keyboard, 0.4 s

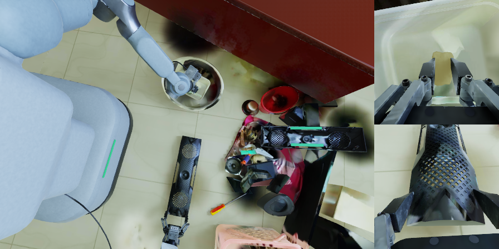R -47 951 -225, 16 60 79, 98 -3 -18, 84. L 39 985 411, 26 91 34, 79 0 -61, 21. Camera 1002, 0 98 19, 100 0 0

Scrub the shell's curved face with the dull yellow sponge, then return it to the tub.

R> x2 L> a1 r49 s4 e2 x16
